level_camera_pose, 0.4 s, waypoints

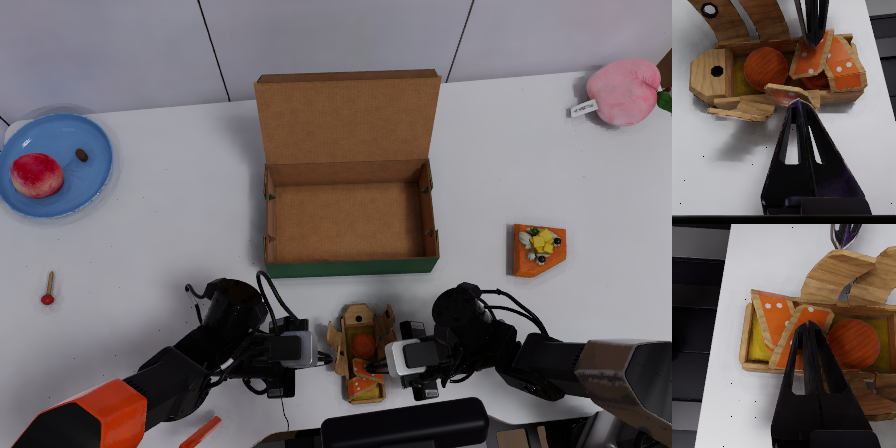R 54 819 75, -82 56 -12, -16 -2 99, 0. L -13 809 86, 82 58 1, 1 0 -100, 0. Camera 870, 0 94 34, 100 0 0
R513705269418556488484498599000 L497702271582558501501500400000

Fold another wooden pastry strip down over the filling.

R514706268419557487484500599000 L504702272581558500500500400000
